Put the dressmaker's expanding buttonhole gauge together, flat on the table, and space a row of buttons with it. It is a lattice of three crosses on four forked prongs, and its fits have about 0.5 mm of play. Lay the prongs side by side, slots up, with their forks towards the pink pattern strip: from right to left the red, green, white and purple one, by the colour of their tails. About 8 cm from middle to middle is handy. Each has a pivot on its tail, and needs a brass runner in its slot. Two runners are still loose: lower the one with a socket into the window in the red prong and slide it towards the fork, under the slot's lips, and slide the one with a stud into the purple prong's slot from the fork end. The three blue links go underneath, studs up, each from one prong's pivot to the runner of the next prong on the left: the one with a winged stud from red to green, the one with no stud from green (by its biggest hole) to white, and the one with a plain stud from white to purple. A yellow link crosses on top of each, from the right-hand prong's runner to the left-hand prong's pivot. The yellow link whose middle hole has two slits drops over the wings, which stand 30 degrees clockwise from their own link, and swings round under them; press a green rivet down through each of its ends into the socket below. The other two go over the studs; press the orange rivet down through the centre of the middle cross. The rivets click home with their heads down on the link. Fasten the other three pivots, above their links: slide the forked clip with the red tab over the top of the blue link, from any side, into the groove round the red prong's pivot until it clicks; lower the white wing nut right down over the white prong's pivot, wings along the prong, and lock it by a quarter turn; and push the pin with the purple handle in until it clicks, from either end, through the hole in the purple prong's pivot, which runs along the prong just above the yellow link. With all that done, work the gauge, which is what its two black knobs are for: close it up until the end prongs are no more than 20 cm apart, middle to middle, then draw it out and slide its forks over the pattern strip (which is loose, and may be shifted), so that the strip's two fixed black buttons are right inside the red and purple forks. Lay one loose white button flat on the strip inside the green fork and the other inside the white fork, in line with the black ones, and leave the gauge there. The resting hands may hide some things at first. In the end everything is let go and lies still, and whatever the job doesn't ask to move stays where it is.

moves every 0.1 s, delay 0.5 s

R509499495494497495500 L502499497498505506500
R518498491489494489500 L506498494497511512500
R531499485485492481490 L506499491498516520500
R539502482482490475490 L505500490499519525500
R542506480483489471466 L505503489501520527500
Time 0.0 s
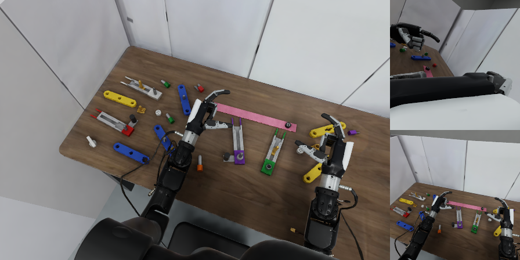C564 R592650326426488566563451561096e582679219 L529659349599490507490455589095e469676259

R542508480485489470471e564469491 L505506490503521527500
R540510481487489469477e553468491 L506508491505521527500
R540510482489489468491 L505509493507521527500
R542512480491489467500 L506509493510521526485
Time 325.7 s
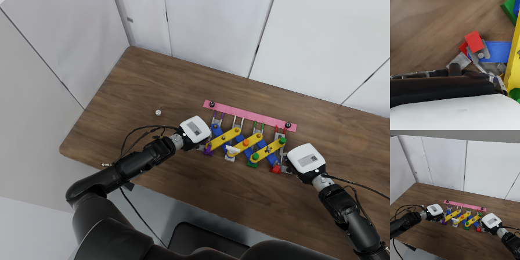C564 R586688308497600498450500587020e625660222 L504688329504600500588497548019e427655277

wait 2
R498500499 L502498500
R495499499 L505496501501500499490
R491499498501501501490 L508497499
R486499497501502501490 L510498497500502500490
R483500496 L512499495
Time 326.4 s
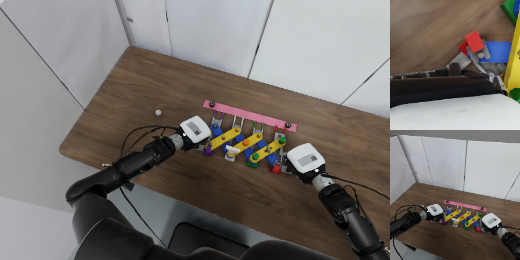C564 R586688308497600498450500587020e624661222 L504688329504600500588497548019e427655277

R481500497500501502490 L513499496e513511497
R483499497e483512500 L512500495e513511495
R487499498e485510499 L510499496
R489499498500500502490 L509498497500502498490
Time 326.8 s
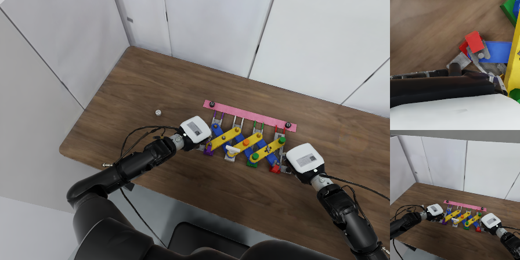C564 R586688308498600498451501587020e623662222 L505688329504600500587497549019e427655277

R490498498 L509498497
R488498498501500501490 L510498496
R490498498 L508499496
R489499497 L507499496
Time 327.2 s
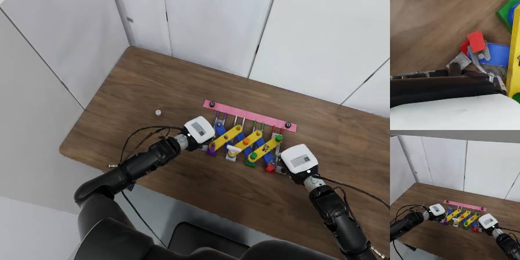C564 R581688308498600499454500589020e618665223 L508688329503600500587498548019e431658277

R490499497500500501490e489506499 L507499496500502499490
R491498498e490506499 L506499496
R492498498 L505499497e505504498
R495498498 L504499497e505504498
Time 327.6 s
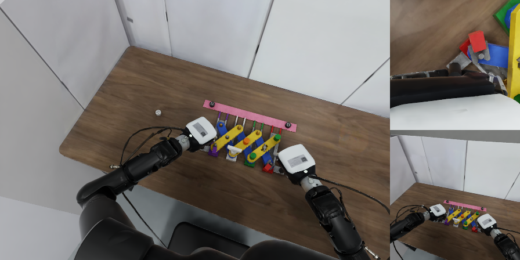C564 R579688308499600499455500589020e614667223 L509688328504600500588497548019e432659277

R495499499 L505498498
R496499499 L504498498
R496498499 L503498499
R496498499 L502499499
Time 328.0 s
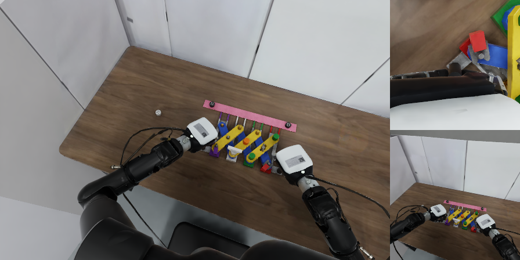C564 R578688307498600499457501590020e612669223 L510688328504600500588497548019e433660277

R497499499 L502499499
R498499500
R498499500
hold
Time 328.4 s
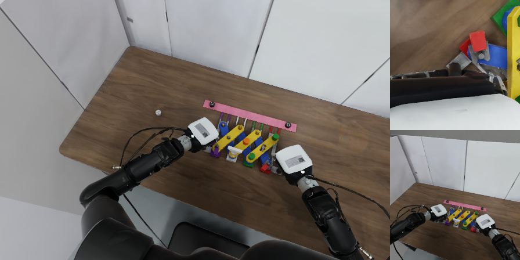C564 R577688307498600499457500590020e611669223 L511688328504600500588497547019e434660277

hold
hold
hold
R502499500 L496501500
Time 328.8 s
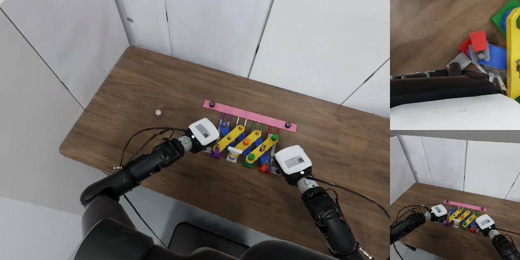C564 R576688307497600498456500590020e611669223 L511688327504600500588497546019e434661276

R504499500 L493503500499500501490
R507499499 L489502502
R511500498 L485502504
R517501498 L479502507
R523501498 L474502510
R528501498 L470502512
R531501497499503498490 L467502513501498502490
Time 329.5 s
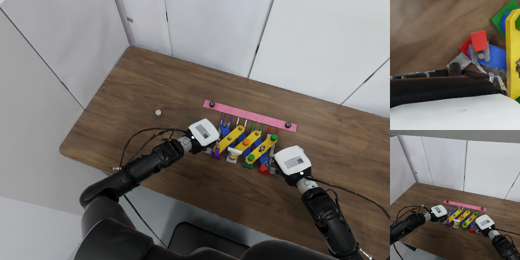C564 R576688306497600498455500589020e612669222 L511688326505600499589496546019e433660276

R531501497499503498490 L467502513501497502490
R529501498500504497490 L469502512501497503490
R523501500500504497490 L477502509500497503490
R520501500500503498490 L480502508500498502490
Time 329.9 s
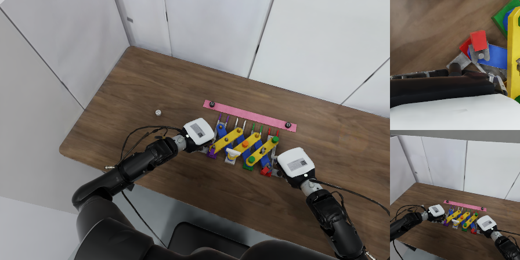C564 R577688305495600498453499588020e614668220 L508688327506600498590496544019e430658276

R521502499500503498490 L481502509
R520501500500503498490 L483501509501497502490
R518501501499503498490 L484501508500497503490
R517501501499504498490 L486501507500498502490
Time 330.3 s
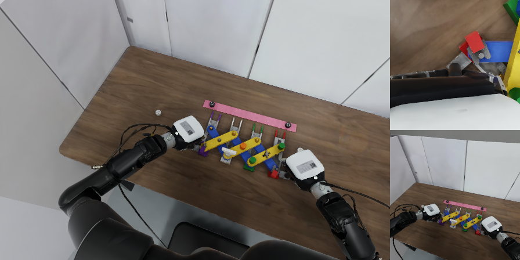C564 R584688303495600498453499588020e619665216 L499688329506600498590496544019e423654274

R516501503500504498490 L488500509501498502490
R514502505500503498490 L492499511501497502490
R513501506499503498490 L494499510501497501490
R513500507500503498490 L494501510
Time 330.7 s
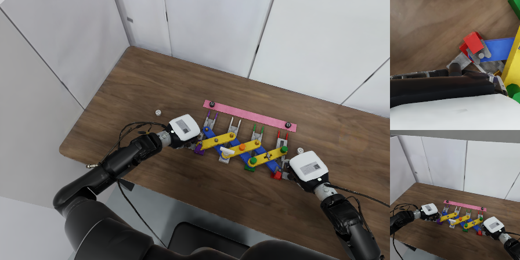C564 R586688302495600498452499588020e621664214 L496688331506600498590495543019e421652274

R513500508500503498490 L494501511500497502490
R512500507500503498490 L493501511500498502490
R512500506500503498490 L493500509500498502490
R511500504500504498490 L493501507500497502490
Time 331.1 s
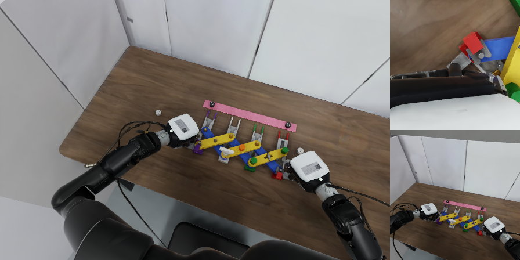C564 R587688302495600498452499588020e621664214 L495688331506600498590496543019e420652274

R512501504500504498490 L493501507500497502490
R512501504500504498490 L493501507501497501490
R512501504500504498490 L493501507501497501490
R511501503500503498490 L493501506500497502490
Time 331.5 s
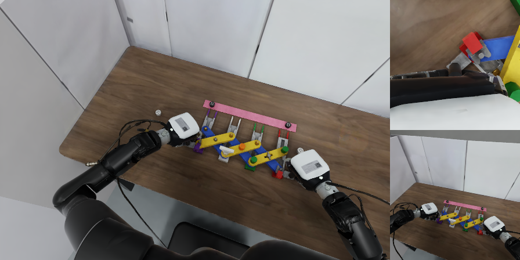C564 R587688303495600498452499588020e621663215 L496688332506600498590496543019e421652275

R509500502 L494501505
R507500501 L496501503
R505500501 L497501502
R504500500 L497501501
R504500500 L498501501
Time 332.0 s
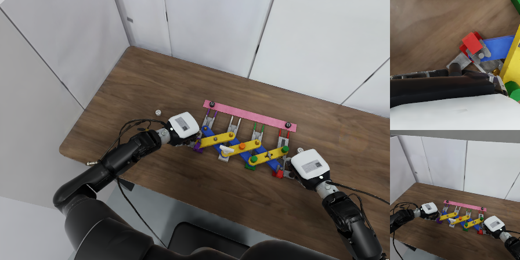C564 R588688304495600499452499588020e621663215 L495688333506600498590496543019e421652275

R503500500
hold
hold
hold
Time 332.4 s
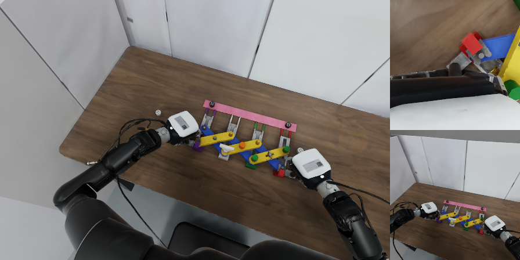C564 R589688304496600499453499588020e622663215 L495688334505600498589496545019e421651275

R500500501 L499501501
R500500503 L499501502
R500501504 L500501503
R499501505 L500500503
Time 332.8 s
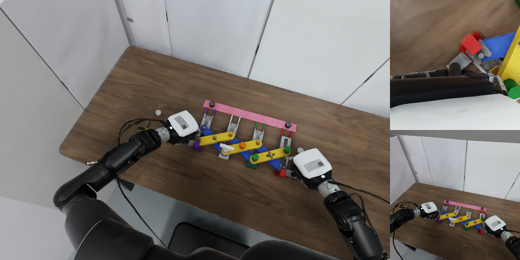C564 R590688304496600499454499589020e622663216 L494688334505600499589496545019e421651275

R498501505 L501500503
R497500505 L502500503
R498500508 L503500506
R499500510 L504500508
R499500512 L505500510
R499500511 L506500510
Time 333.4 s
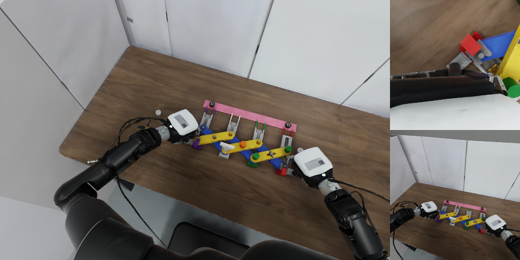C564 R591688306497600499455500589020e622663217 L494688336504600499589497545019e422651276

R498500510 L506500508
R497500507 L505500504
R497500506 L505500504
R497500507 L506500505
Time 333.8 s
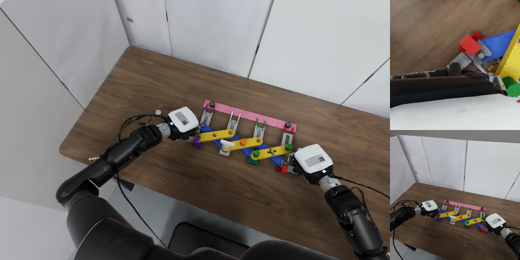C564 R592688308497600498455500589020e622662219 L494688338504600499589497546019e422651278

R497500508 L506500505
R497500507 L506499504
R496500506 L506499503
R496500504 L505500501
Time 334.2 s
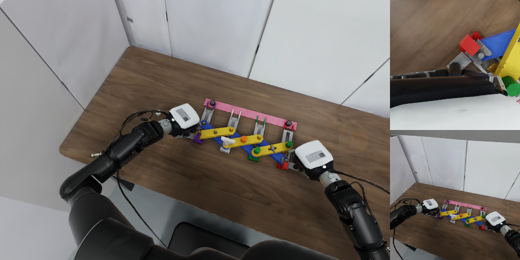C564 R593688311497600498455500589020e622662222 L495688342504600499589497546019e424651281

R495500502 L505500499
R495500501 L504499498
R495500501 L504499498
R495500500 L504500498
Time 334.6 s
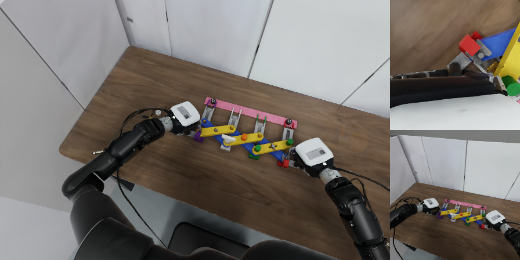C564 R594688313497600498455500589020e623662223 L496688344503600499589497546019e425651282

R495500500 L504500498
R495500501 L504500498
R495500500 L504499498
R497500500 L504499498
R497500500 L503499498
R497500500 L503499499
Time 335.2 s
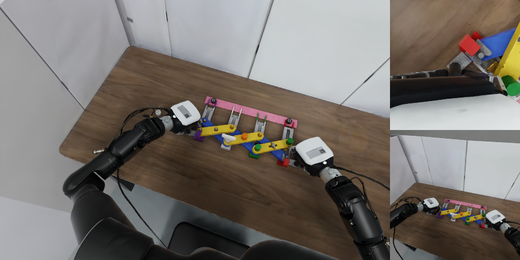C564 R594688314497600498455500589020e623661224 L496688344504600499589497546019e426651283

R497500500 L502499499
R497500500
R498500500
R498500500
R498500500
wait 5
R497500500 L503500500
R496501501 L504500500501500500490
R497501503 L505500502
R497501505 L505500503
R499500506 L505500505
R501500507 L505500507
R502500506 L504500506
R502500506 L504500506
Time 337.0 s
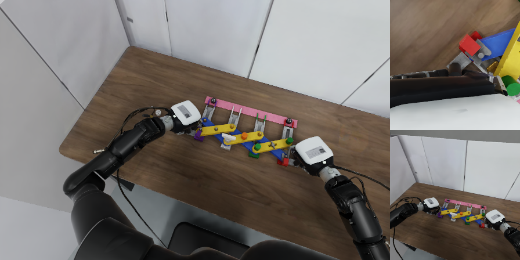C564 R594688315497600499455500589020e622662224 L496688345503600499589498546019e426651283

R502500505 L504500505
R502500504 L503500504e500496505
R502500502 L503499502e499496504
L501500500
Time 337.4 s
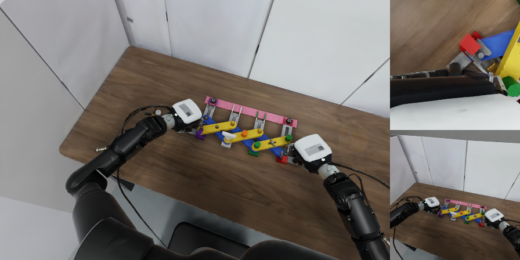C564 R594688317497600499455499589020e622662226 L497688347503600499589498546019e427651284

hold
hold
hold
R501500499499500500527 L501500500499500499528
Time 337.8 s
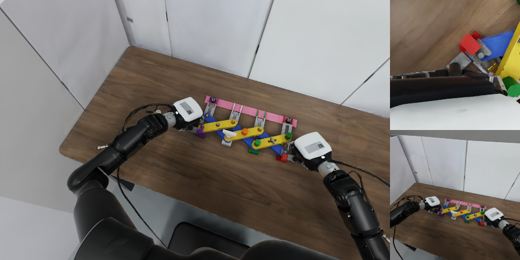C564 R594688319497600499455499589020e622661228 L498688348503600500589497546019e428650286

R501500499499500500527 L501500500500500499528
R501500499500500500516 L501500500500501499516
R502502498499501499506 L499501499500500500505
R501502498 L498501499
R501502498 L499501499
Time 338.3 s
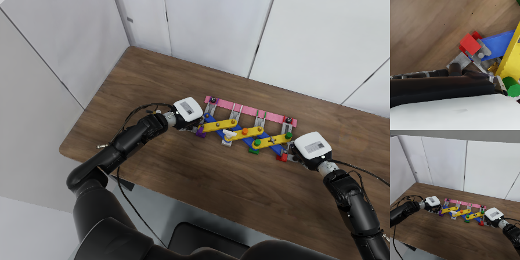C564 R594688319497600499455499589020e622661228 L498688348503600500589498546019e428650286

hold
hold
hold
hold
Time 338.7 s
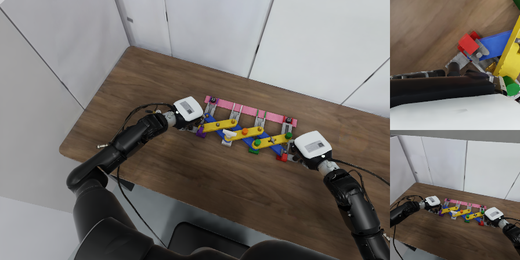C564 R594687319496600499455499589033e622661228 L499687349505600500589496546033e428650286

hold
hold
R500494500 L500495500
R501490501501500500500 L501490500
R500478501 L499479502501501500500
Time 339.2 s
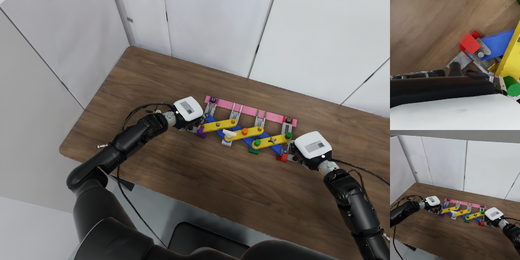C564 R594688319497600498455500589033e622661228 L499687349505600500589496546033e428650286

R500468501 L496470504
R509471514500504510500 L474473514507504501500
R517480526498509519500 L455481521511507502500
R523500525498510516500 L441493525512508503500
R518514517500507510500 L436500525511507503500e468462495
R506517507500503505500 L437505525511507502500e474463499
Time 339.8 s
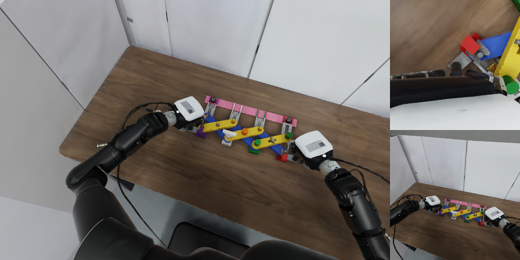C564 R593684318497600497455501589033e622660230 L499684347505600498590497544033e426648287

R500516500 L435507525511508504500
R498509499 L452513519507505503500
R499507500 L467516514505503502500
R499505499 L485512507
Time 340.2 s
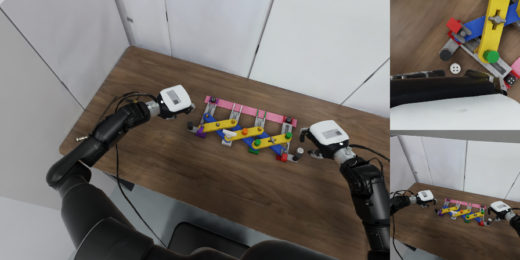C564 R598677325479598498463494593033e624657234 L489676354507599511593490535033e419641287

R499503499 L494509502
L499505501e500490507
L500505501e500489508
L498503501
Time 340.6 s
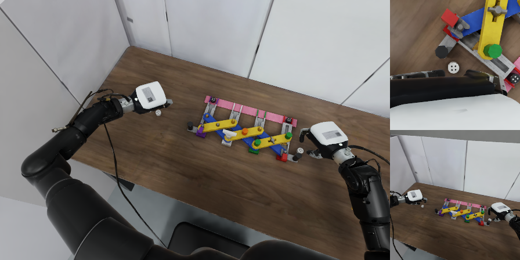C564 R600682327475597499466492594033e623659233 L467680364508596525596486523033e412628289

L496498503
L498496503
L498497502
L498497502
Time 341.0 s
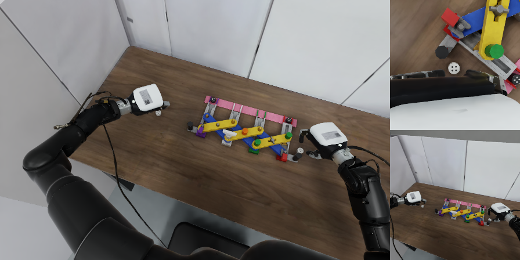C564 R600683327475597499466492594033e622659233 L466684364509596525597486521033e413626291

L499498502
hold
hold
hold
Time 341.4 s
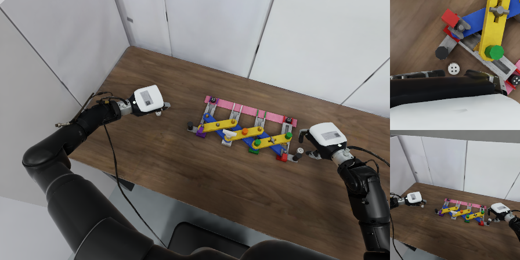C564 R600683326475597499466492594033e622659233 L465685364508596525597487520033e413625292

hold
R499507500501501494500 L500508500
R499512500503503489500 L501514499
R494513498503503491500 L502516499
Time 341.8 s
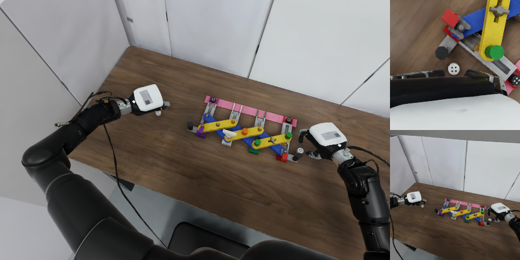C564 R600683326475597499465492594034e622660233 L465684365508596526597486521033e413625292

R493511498501501497500 L504514498e505499507
R497509499 L503511499e504495508
R501507500 L501508499
R502508500 L501506501
R501508500 L501507501
R500507499 L501508500
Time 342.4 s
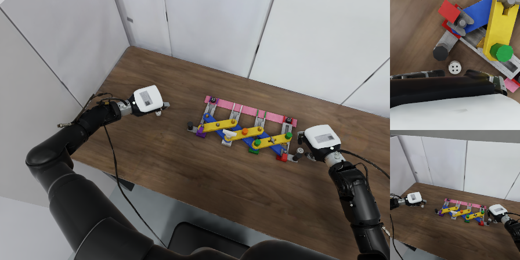C564 R600688327487599501467494594034e620662232 L465687365508596526597486521034e414626293

R500505499 L503507499e503496507
R500504500 L503506498e503494507
R500503500 L501503499
hold
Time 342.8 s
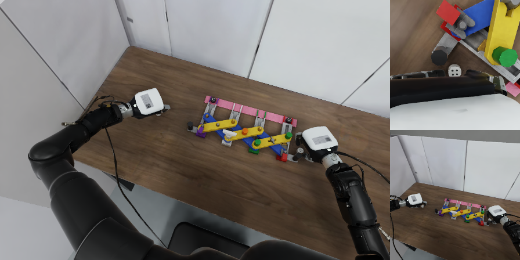C564 R600690327487599502468494594034e619662231 L465690365508596526597486521034e415626294

R500500500500500500471 L499502500499500501471
R500500500500500500470 L500502500499499501471
R500500500500500500486 L501501499500500500487
R500500500500500500493 L500501499500500500494
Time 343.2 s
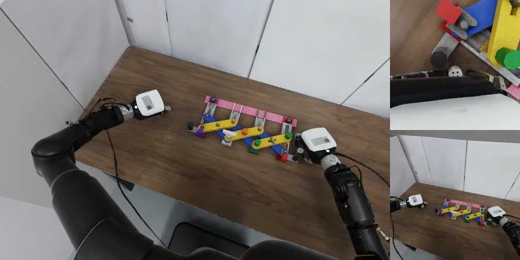C564 R600692327486599502468494595034e618663231 L465692365509596526597486521034e417625296

R500500500500500500493 L500501499500500500494
R500500500500500500493 L501500499500500500494
hold
hold
